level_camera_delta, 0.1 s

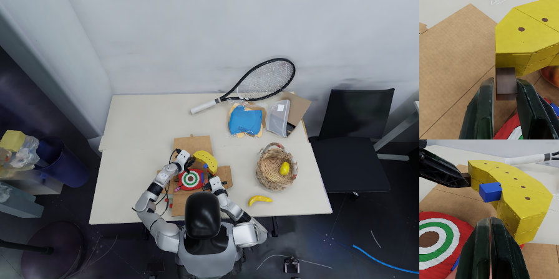R -15 1075 428, -40 15 90, 91 -2 41, 0. L -98 1086 515, 59 52 62, 73 0 -69, 16. Camera 1174, -1 86 50, 100 1 0

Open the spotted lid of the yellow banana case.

R500500500 L503492503502500499484
